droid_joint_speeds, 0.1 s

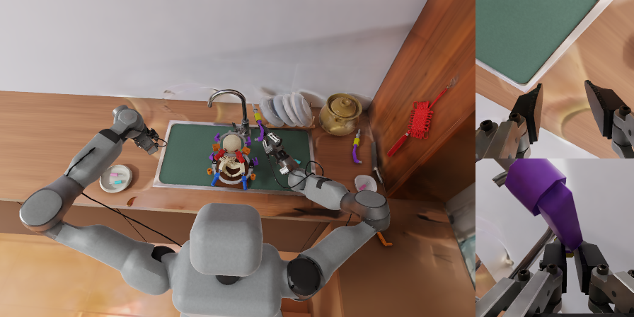R joints -155 -40 90 91 26 30 46, 660 -89 249, 74 58 35, 21 -69 70, 12. L joints -88 -31 111 -96 -5 -21 70, 538 383 242, 42 8 -90, -61 76 -22, 38. Camera -163 -35 1227, 55 3 -84, 6 -100 0

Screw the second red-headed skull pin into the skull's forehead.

[0.12, -0.12, -0.22, 0.02, 0.05, 0.00, 0.17, 1.00, -0.02, -0.01, 0.02, 0.00, 0.00, 0.00, -0.01, 0.61]
